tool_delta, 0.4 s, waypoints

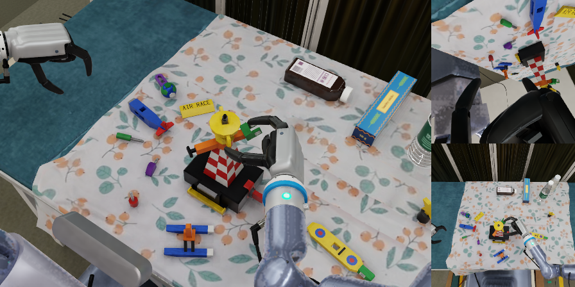R 46 629 455, -82 1 58, 58 4 81, 66, tips -36 52 130, -37 135 138, -33 84 80, -50 84 71, -68 90 65. L -282 657 611, 54 67 -51, 81 -25 53, 56, tips 47 53 130, 50 128 138, 39 83 80, 54 84 68, 70 91 59. Camera 822, 0 82 57, 100 0 0

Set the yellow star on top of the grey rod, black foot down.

R530516506515506490508t500500500i500500500r500500500 L500500500500500500504t500501500i500499500m500500500
